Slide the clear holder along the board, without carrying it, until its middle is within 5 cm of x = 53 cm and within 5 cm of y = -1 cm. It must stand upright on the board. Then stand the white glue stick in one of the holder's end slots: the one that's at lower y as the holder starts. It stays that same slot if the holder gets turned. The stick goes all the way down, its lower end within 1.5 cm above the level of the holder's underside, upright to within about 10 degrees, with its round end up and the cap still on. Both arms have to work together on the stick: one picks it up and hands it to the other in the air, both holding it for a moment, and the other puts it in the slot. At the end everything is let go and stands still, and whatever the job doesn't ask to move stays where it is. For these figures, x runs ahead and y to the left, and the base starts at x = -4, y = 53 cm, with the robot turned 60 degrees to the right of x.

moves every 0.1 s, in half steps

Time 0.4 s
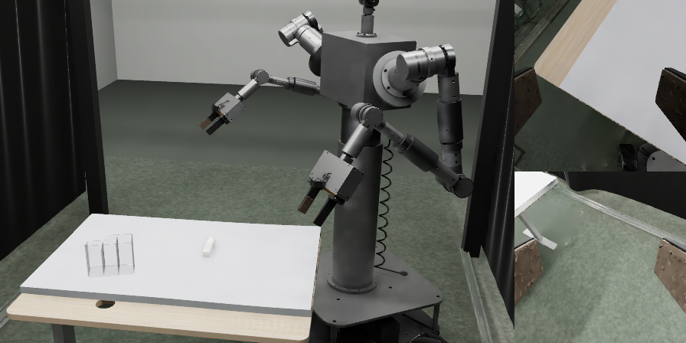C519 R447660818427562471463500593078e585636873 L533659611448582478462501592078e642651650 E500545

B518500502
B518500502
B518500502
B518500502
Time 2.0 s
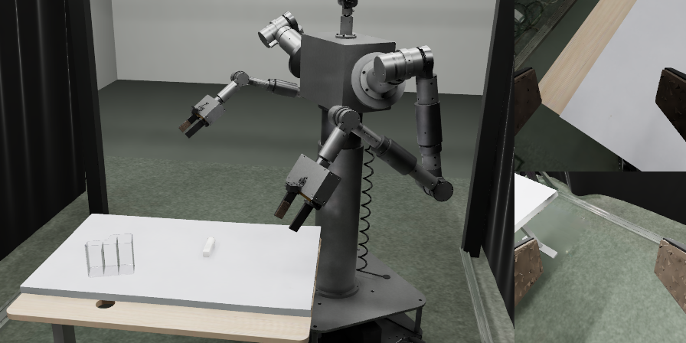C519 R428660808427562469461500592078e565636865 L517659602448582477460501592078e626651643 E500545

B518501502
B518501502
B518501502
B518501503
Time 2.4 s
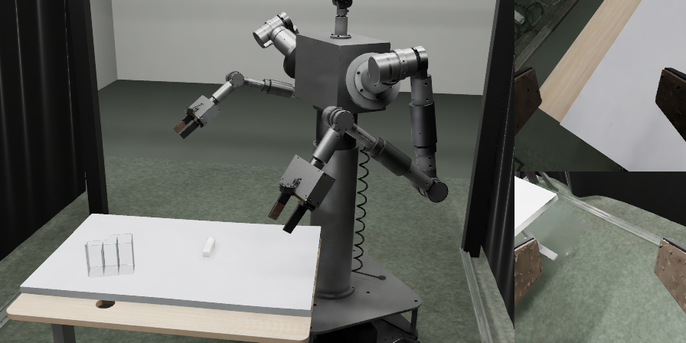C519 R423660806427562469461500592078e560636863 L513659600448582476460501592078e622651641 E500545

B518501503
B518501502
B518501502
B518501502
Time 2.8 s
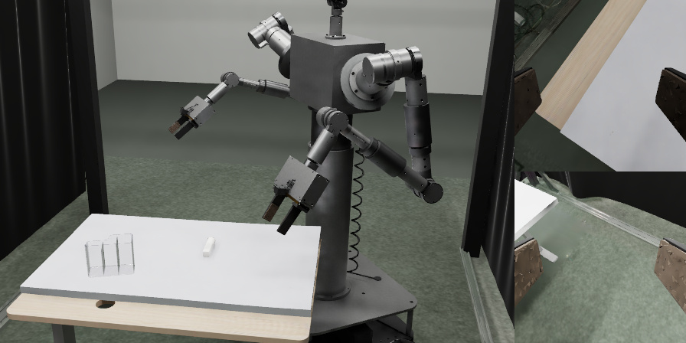C519 R418660803428562469461500592078e555636861 L510659598448582476459501591078e618651640 E500545

B514501502
B509501501
hold
hold
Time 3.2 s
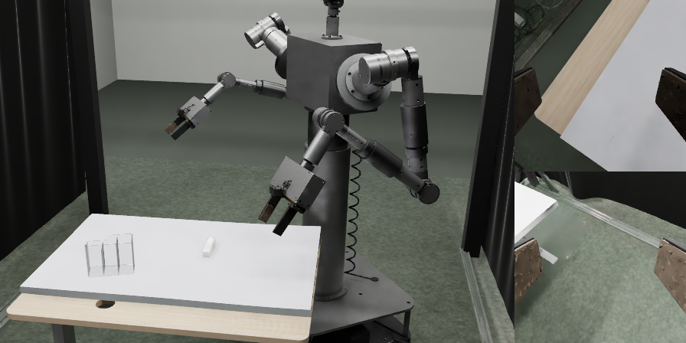C519 R416660802428562469460500592078e551637860 L508659597448582476459501591078e615652639 E500545

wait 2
R505502485503494497500 L489500504
R507504468506490496500 L479500508
R510504437509480493500 L458502517500504500500
R517504411514470489500 L442502523
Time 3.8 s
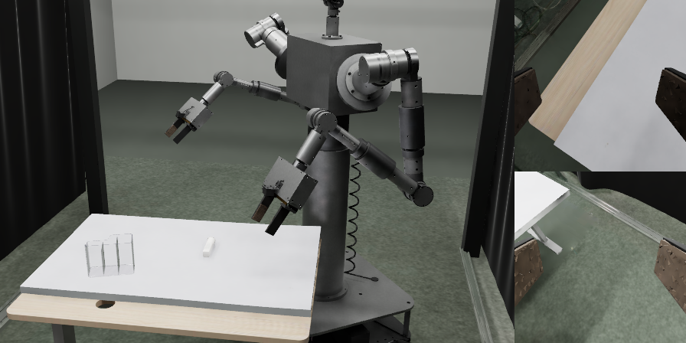C519 R418662793435567465451497587078e542642858 L501660599448582477460501592078e609653637 E500545

R519504386519462486500 L422502529501506498500
R523506368522456485500 L406502535501508498500
R523502362522454485500 L395500539501508498500
R523502362522456485500 L393500541501508498500
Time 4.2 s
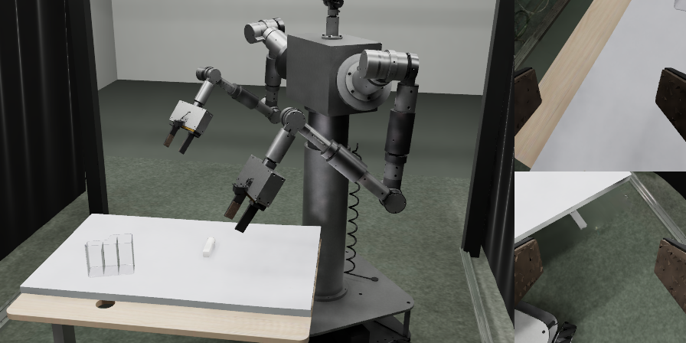C519 R423664769453579460428493569078e515653851 L485661606449584480464501593078e592656632 E500545

R523502362522456485494 L393502541500508500500
R524502360522454485494 L390500542500508500500
R525502363520456485500 L393502541501508498500
R527502363520458485500 L390500542501508498500
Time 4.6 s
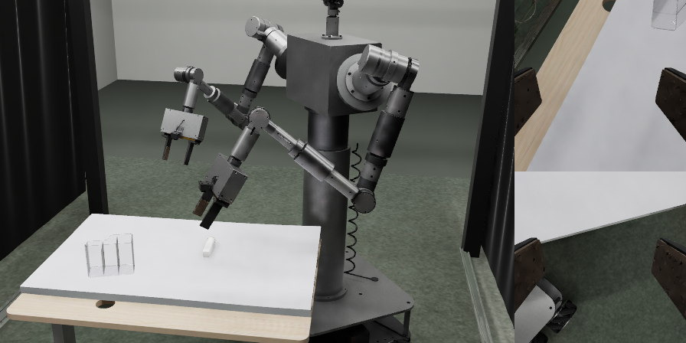C519 R429666741477590463409493540074e485655828 L462662613450585482469502595078e572654630 E500545

R532508366516464488500 L392498542502506501500
R539514366513470490500 L395502541501506498500
R549524373510480493500 L393500540501508498500
R558526377506488496500 L390498541500508500500
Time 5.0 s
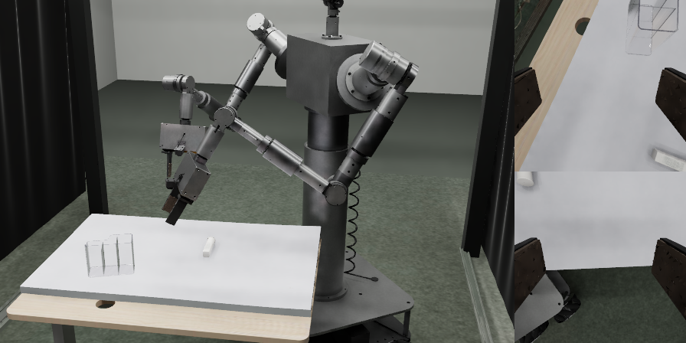C519 R439671710493595470402498518074e475648802 L437664623450586486475502597078e551648630 E500545

R561530380503492497500 L395502541501508498500
R561532380503494497500 L393500540501508498500
R563532381503494499500 L398502538501506498500
R562536383503494499500 L405508537501506498500
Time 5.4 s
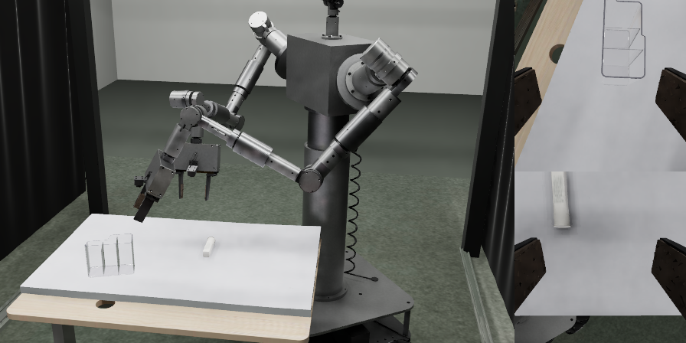C519 R450678688495596472401499514074e478643788 L418666630451587488479501598078e536641631 E500545

R555538395501494498500 L422516529
R551542404 L433520523500504500500
R534540428500498500500 L454522515
R523544451 L473526508
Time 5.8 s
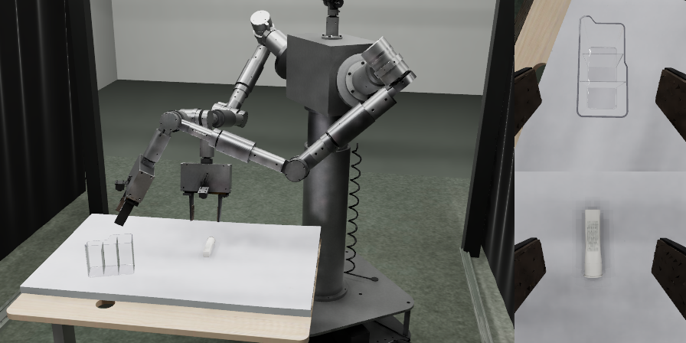C519 R460688668497596473401500511074e482636775 L404670635452587490482502598078e526634633 E500545

R514530469 L488522503
R504518482 L495514502
R503510493 L498508499
Re489496500
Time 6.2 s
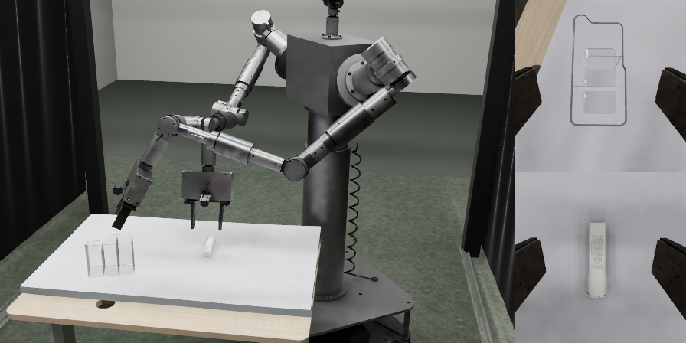C519 R462692663497596473401500511074e482634772 L402673636451587490482501598078e526634633 E500545

Re488498501
hold
hold
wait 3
R500508500500500500493 L498510499
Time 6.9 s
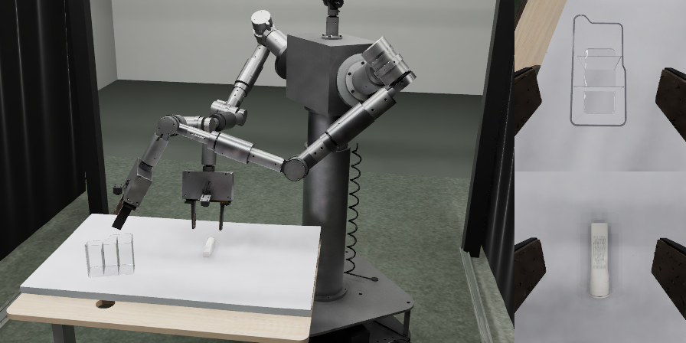C519 R462692663497596473401500511074e481634772 L402673636451587490482501598078e526634633 E500545

R500518500500500500493 L496520498
R501534498500498500488 L492538499
R500548496500498500490 L490554498500502500500
R502554496501500498488 L488562497
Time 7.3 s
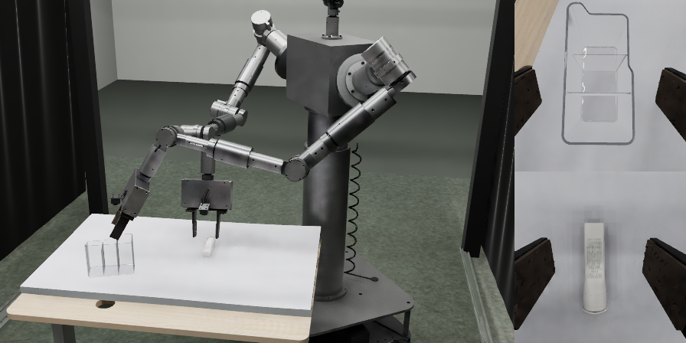C519 R461700662497596473401500511058e482634772 L400683635451587491482501598078e526634634 E500545

R502554496500500500490 L488566497
R502544496500500500493 L492558499
R503534499500500500495 L494548499
R500522500 L496532498
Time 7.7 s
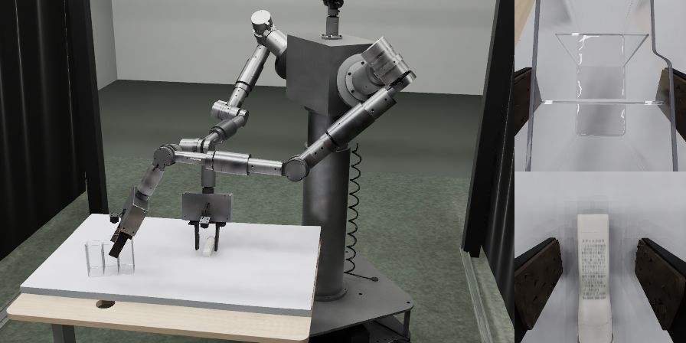C519 R461709662497596473401500512050e483634772 L398695634452587491483501598078e526634634 E500545

R500514500 L500520500
L500508500
hold
hold
hold
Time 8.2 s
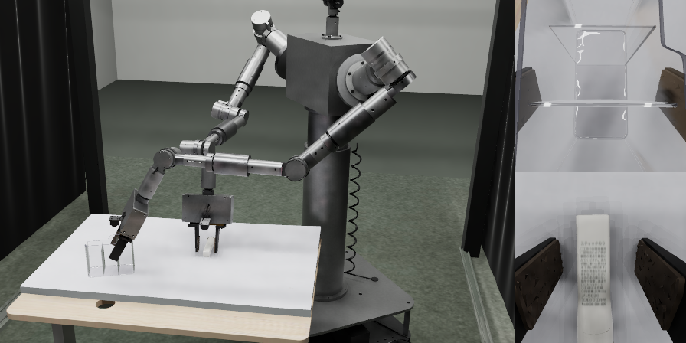C519 R461711662497596472401500511050e483634772 L398697634451587491483501598078e526634635 E500545

R500498500500498500466 L500500500500500500478
R500498500500500500466 L500500500500500500478
R500500500500500500484 L500500500500500500493
R500500500500500500494
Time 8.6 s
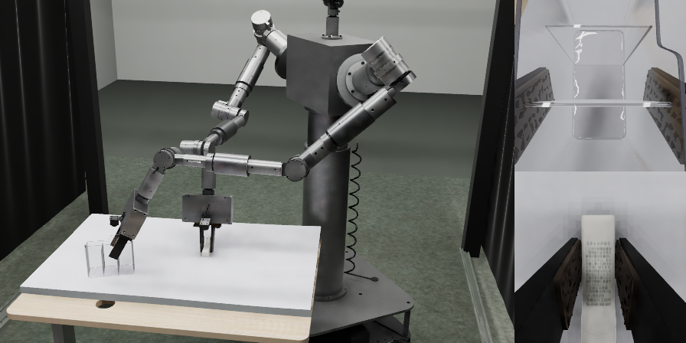C519 R461710662497596472401500511021e483634772 L398697634451587491483501598060e526634635 E500545

R500500500500500500494
R500500500500500500494
R500492500500500500504 L504500502500500500506
R500484500 L508500501
R498474504501504498500 L517502501
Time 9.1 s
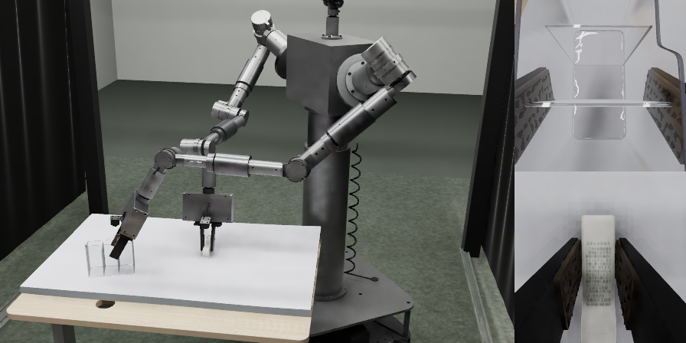C519 R462709662497596473401500511021e483634772 L399697634451587491483501598060e527635635 E500545

R498468505502508496500 L528502501
R497464512504518491500 L542504503
R495462517506526487500 L551506503
R491466525505534485500 L563506501
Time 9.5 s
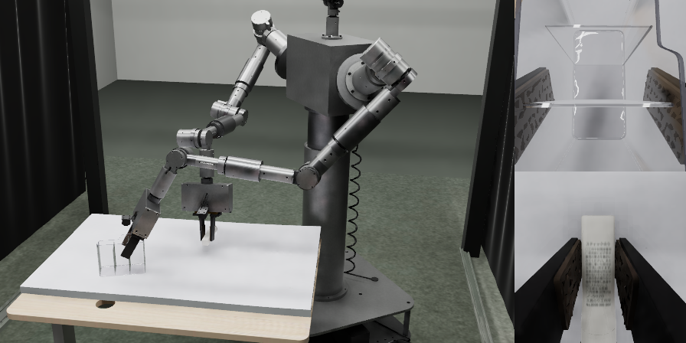C519 R462701665501597476404507526021e482634772 L408696635451587491482501598060e536641635 E500545

R492470529506542481500 L569506502
R492472529507544479500 L573510503
R492474529506544481500 L573508503
R491472531506544481500 L572504505
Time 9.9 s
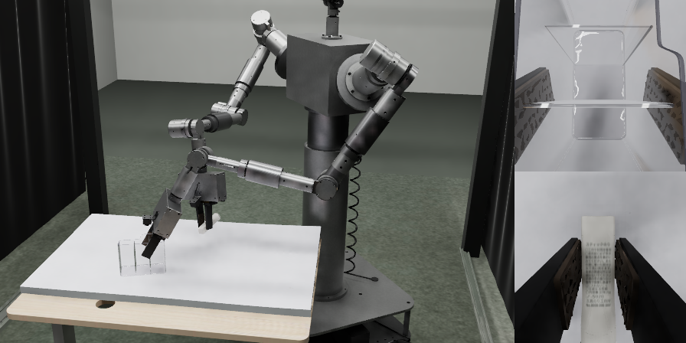C519 R460694671508597479420519557021e481634773 L422697636451587491483501598060e549649636 E500545

R493474530509544480500e486500507 L573508503
R492474529509544480500e485500509 L571506503e564522493
R490472528507542479500 L571506503e563518490
R493476525505538483500 L560506502
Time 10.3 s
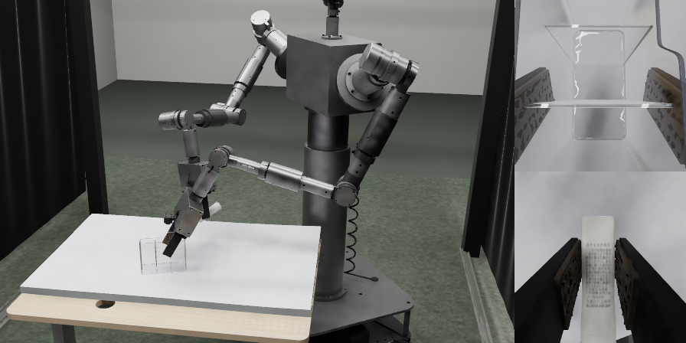C519 R458689677516597481446525581021e480634774 L436697638451587491483500599061e561653637 E500545

R493480521504532486500 L552506501
R495488515503522488500 L534502502
R498492510503514493500 L522502501
R500496504502508496500 L511502500
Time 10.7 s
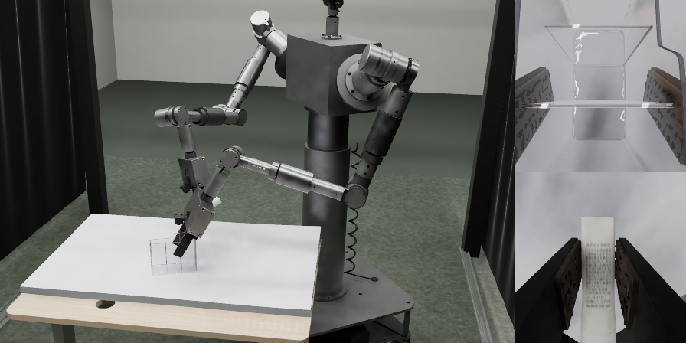C519 R457686680520596480461526588021e480635775 L442697638451586491483500598060e568655637 E500545

Re490502507 L504502500e502500490
Re491500505 Le500498489
hold
hold
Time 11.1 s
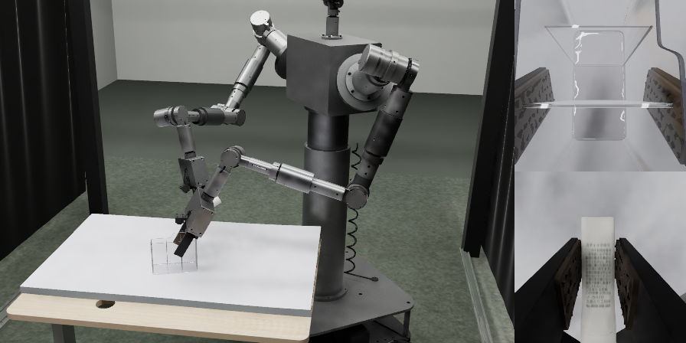C519 R457686681521596480462526589021e479635775 L443697639451586491483500599060e568655636 E500545

hold
L500500500500500500517
L499500502500500500517
L500500500500500500505
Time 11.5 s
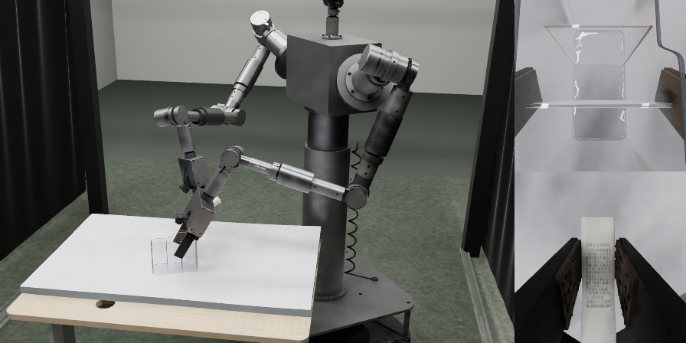C519 R457686681520596480462526589021e479635775 L443697639451586491483500599077e568655636 E500545

hold
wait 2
R497498501501504498500 L500486500
R498496504502508496500 L500472500
R497494507502516495500 L503450503502502501500
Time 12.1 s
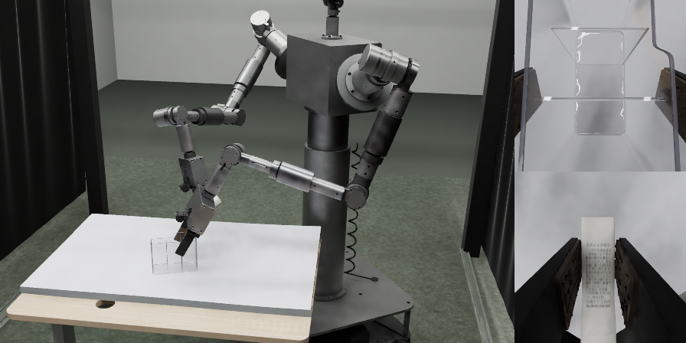C519 R457686681521596480465526590021e479635775 L443695639451587491483500599077e568654636 E500545

R496492509502522490500 L505428509
R494490513504528486500 L518422530500510504500
R494488515505534483500 L529422550500518509500
R494486515505536483500e491504511 L545432572501526513489
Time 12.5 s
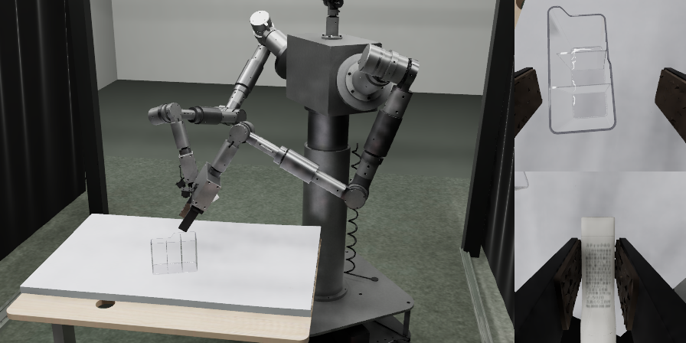C519 R456684684526594478488526596021e480636776 L446678644447585495490500600077e567654636 E500545

R493486516507536484500e492506514 L557442590503530514489e561508500
R490488518507536484500 L565446596503532514489e564506498
R492488514505536485500 L566450594502534516491
R494488515505536485500 L561450594502532516490
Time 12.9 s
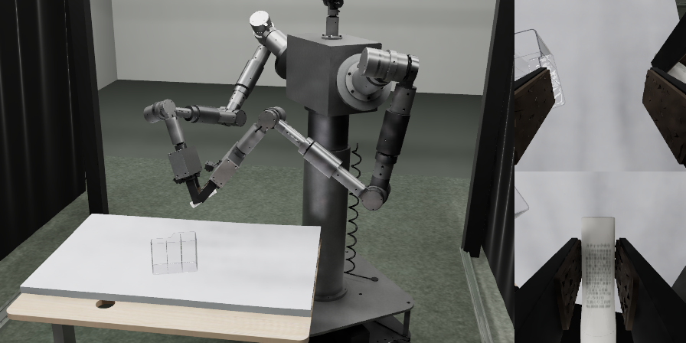C519 R454681687531592474518521596021e479637778 L459666665438578511515498599060e580656637 E500545

R494486515505534483500 L562452593503532514492
R494488513505530485500 L543468578501526512493
R495490511503526488500e496508514 L526484561502518510495
R497494507503516493500e491508516 L507498538502510505500
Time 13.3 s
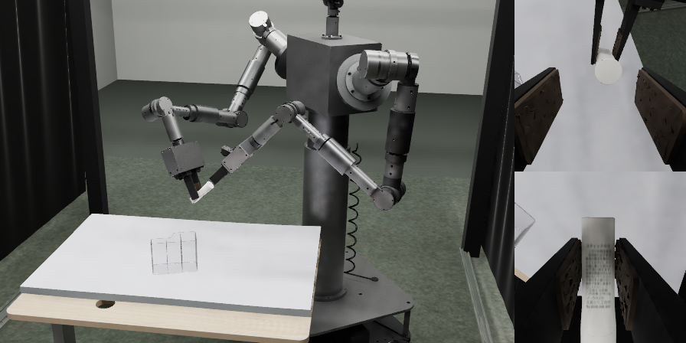C519 R453678690534589469544514589021e481639780 L469658683435571525535499594048e588656637 E500545

R495498507502510496500 L496506518499506502500
R498498504501506498500 L497504507
hold
hold
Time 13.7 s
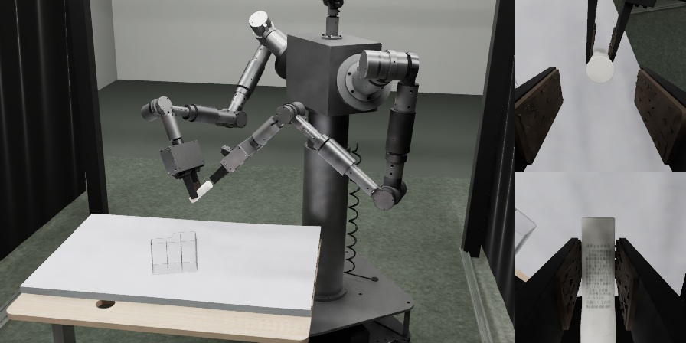C519 R452678690534589469547513587021e480639781 L468659684434571526537500593048e588656637 E500545

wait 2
L492506503
L487512505
L479522508
L473530512
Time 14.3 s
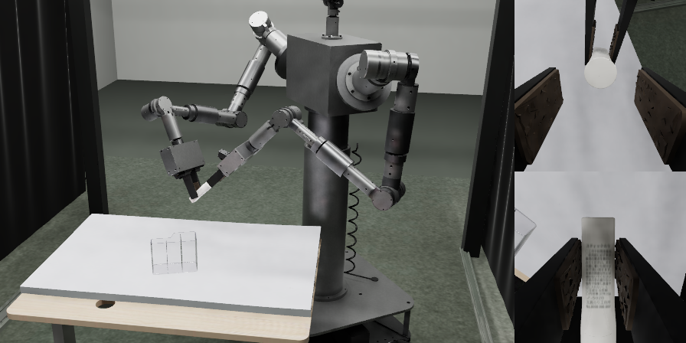C519 R452678690534589469547513587021e480639781 L466662685435571526537501593048e588656637 E500545

L473530512
L474528510
L482518507
L488512503
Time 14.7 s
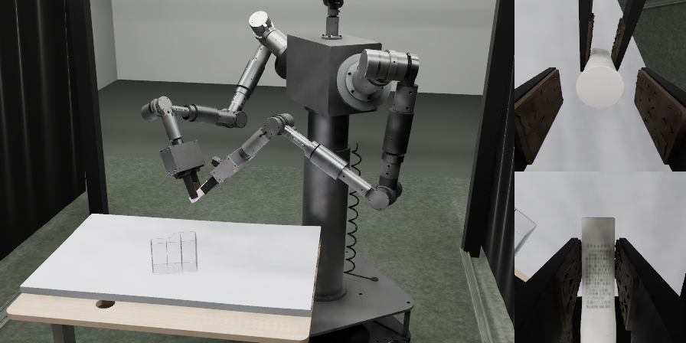C519 R452678690534589469547513587021e480639781 L460669687435571525537501593048e585656638 E500545

L493506501500498500470
L498500499500498500470
L500500500500500500489
L500498500500500500494
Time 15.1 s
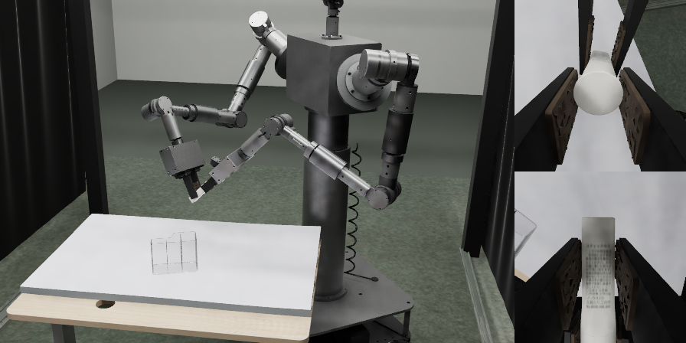C519 R452678690534589469548512587021e480639781 L460669688435571525537501593025e585656638 E500545

L500498500500500500494
L500500500500500500494
L500500500500500500504
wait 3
R500500500500500500530
R500500500500500500530
R500500500500500500514
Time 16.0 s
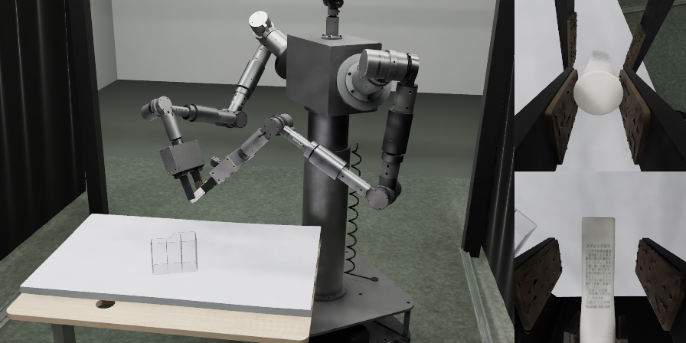C519 R452678690534589469547512587051e480639781 L460669688435571525537501593025e585656638 E500545

hold
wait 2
R499496502
R497492501
R494486504 L498498495502498496500
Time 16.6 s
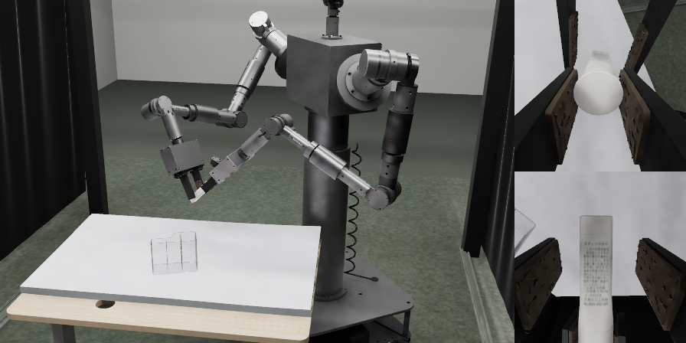C519 R453677691535589469547512587051e480639781 L460669688435571525537501593025e585656638 E500545

R492480508 L495496491501496494500
R489474510 L484492471497492486500
R488470512e477496507 L474486456498486480500
R484470517e474496508 L462478442498480471500
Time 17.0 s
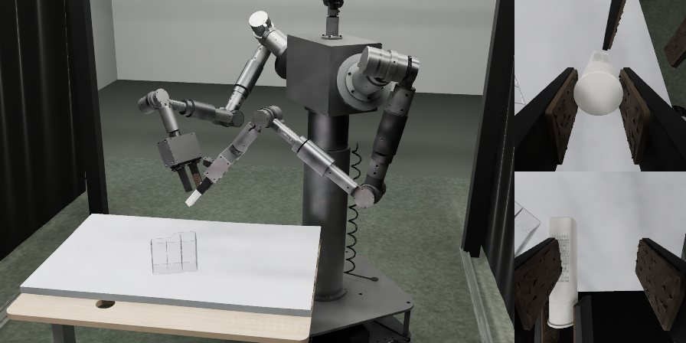C519 R450671693535588469547512587051e477638781 L456667679443580519528497596025e572654639 E500545

R482470521 L455472432496476465500e359470488
R483472523500500500505 L455470428496476463500e355456478
R482476525500500500505 L451466424496476463500
R481482529500500500506 L450474421494476464500
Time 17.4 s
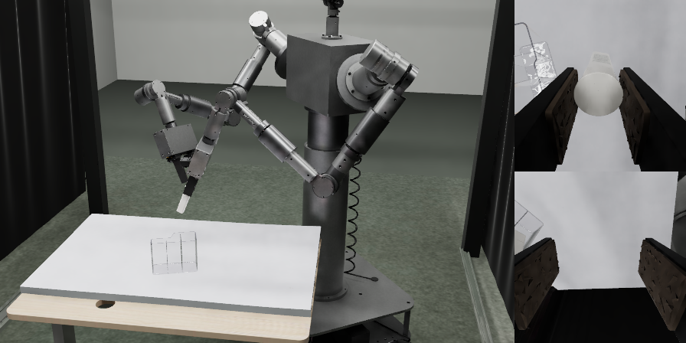C519 R447666697535589469546512588055e474638783 L449664666463593509510494599025e546647638 E500545

R482486531 L450480421496478465500
R482488531500500500506 L449488417497480468500
R482488531500500500505 L446494413496480470500
R485490528500500500505 L451498422496482474500
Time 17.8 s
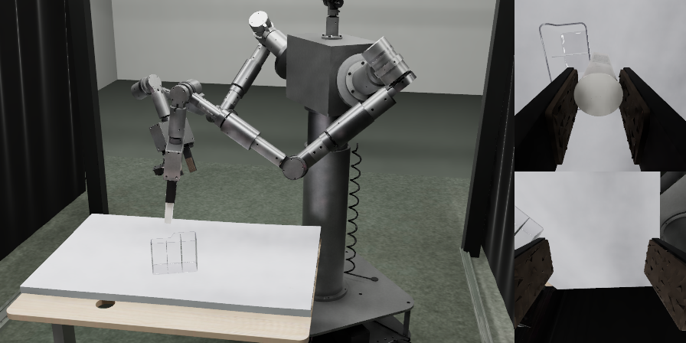C519 R443663705535589469547512588065e471639785 L437662646489599501491498600025e524631632 E500545

R487492525 L454504430497484477500
R489492519 L469512451498488484500
R491494516 L480514471500494491500
R493496512 L490516487
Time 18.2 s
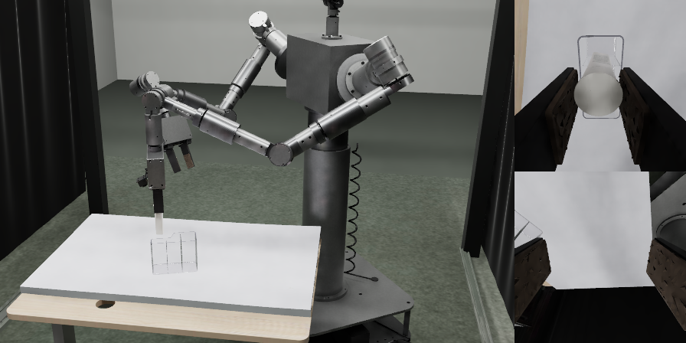C519 R441661709535589469547512587067e470639787 L431666636501600500483501599025e515622629 E500545

R494498508 L497514497
R498498504 L500506500
hold
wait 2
L499506502
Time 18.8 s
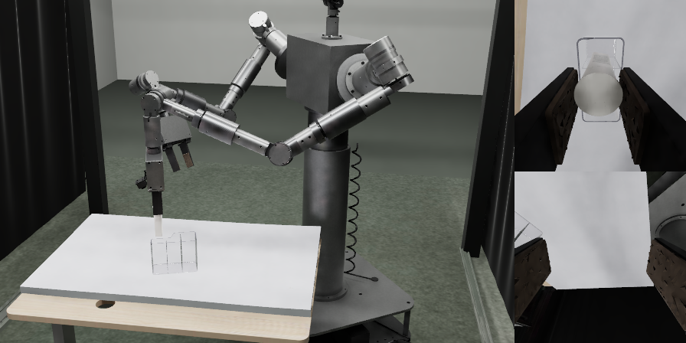C519 R440661710535589469547512587067e470639788 L431666636501600500483500599025e515622629 E500545

L498512504
L498530505
L498544505
L501558503
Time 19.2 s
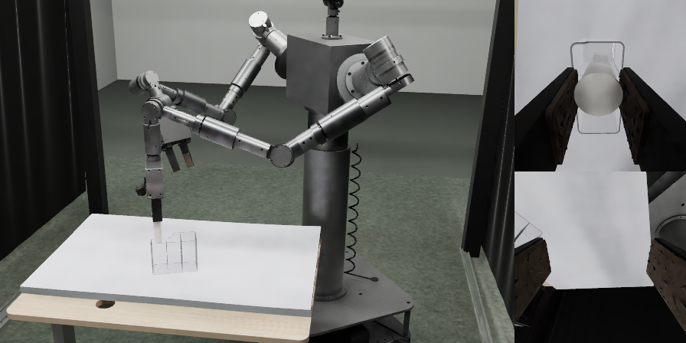C519 R440661710535589469547512587067e470639788 L430672637500600500483500599025e516623629 E500545

L500566500
L500564500
L502558501
L503548499
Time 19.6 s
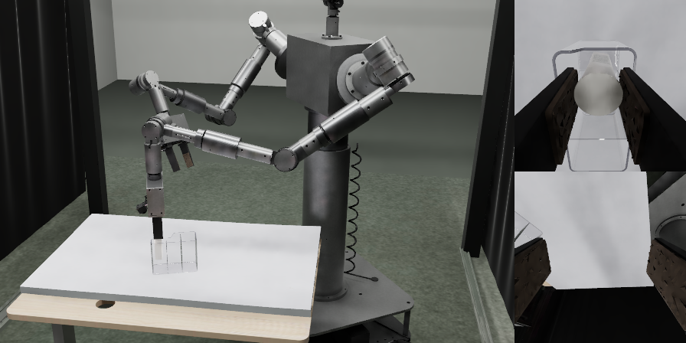C519 R440661710535589469547512587067e470639788 L430686637500600500483500599025e519626630 E500545

L503542499
L500530500
L500522500
L500514500
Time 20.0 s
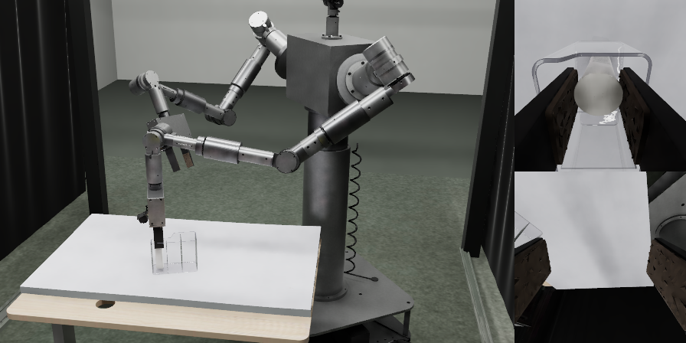C519 R440661710535589469547512587067e470639788 L430692637500600500483500599025e520628631 E500545

L500508500
L500504500
hold
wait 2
L502502501
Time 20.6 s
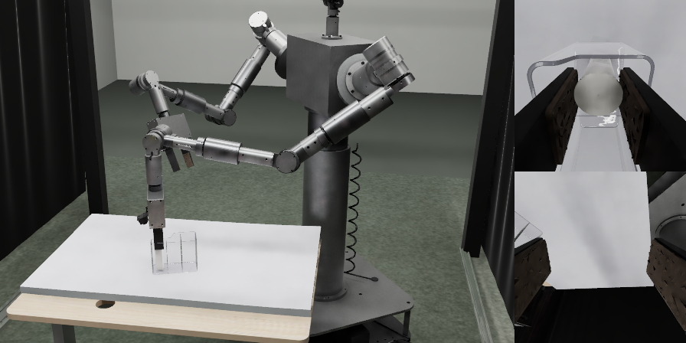C519 R440661710535589469547512587067e470639788 L430693637500600500483500599025e520628631 E500545

hold
L502502501
L501502503
L503502503500498500514
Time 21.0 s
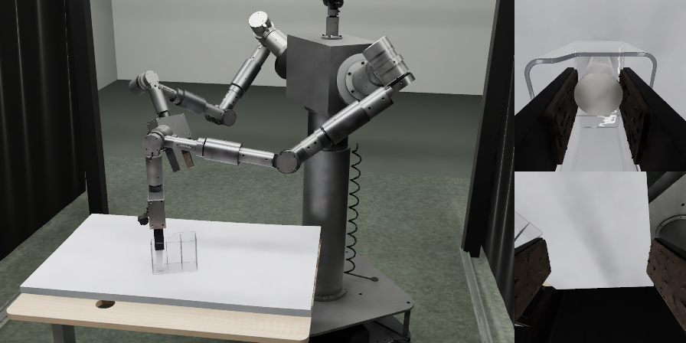C519 R440661710535589469547512587067e470639788 L430694637501600500483500599029e520628631 E500545

L502500501500500500506
hold
hold
hold
